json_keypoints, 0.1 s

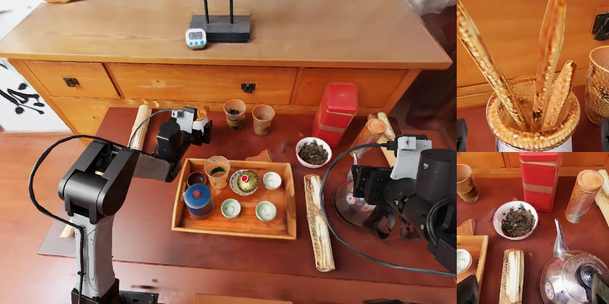R 281 -282 251, 81 0 -59, 0 -100 0, 79. L 564 164 73, 95 -25 -18, -25 -97 0, 97. Camera 13 -1 698, 56 6 -83, 6 -100 -3
{"right": {"points": [183.3, -281.9, 321.5, 280.7, -232.8, 251.2, 280.4, -331.8, 251.1]}, "left": {"points": [450.1, 194.4, 94.9, 549.2, 107.6, 73.3, 579.1, 221.0, 73.0]}}

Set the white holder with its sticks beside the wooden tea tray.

{"right": {"points": [183.4, -281.9, 321.3, 280.8, -232.2, 251.0, 280.4, -332.4, 251.0]}, "left": {"points": [458.6, 192.4, 90.5, 557.2, 105.5, 66.9, 587.3, 219.1, 66.6]}}
